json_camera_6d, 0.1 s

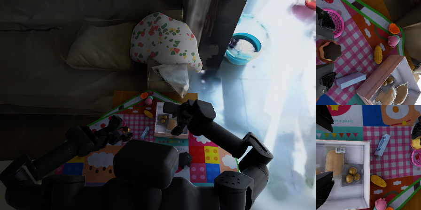R 75 104 1265, -37 38 85, 7 -90 43, 73. L -174 136 1297, 40 -11 91, 76 59 -27, 44. Camera 1307, 1 -44 -90
{"right": {"position": [0.075, 0.104, 1.265], "rotation": [-0.924, -0.224, -0.309, 0.073, -0.899, 0.432], "gripper": 0.073}, "left": {"position": [-0.174, 0.136, 1.297], "rotation": [0.506, -0.801, -0.319, 0.763, 0.589, -0.267], "gripper": 0.044}}

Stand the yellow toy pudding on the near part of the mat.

{"right": {"position": [0.075, 0.104, 1.265], "rotation": [-0.925, -0.223, -0.309, 0.073, -0.899, 0.432], "gripper": 0.073}, "left": {"position": [-0.182, 0.171, 1.285], "rotation": [0.508, -0.802, -0.316, 0.762, 0.589, -0.271], "gripper": 0.000}}
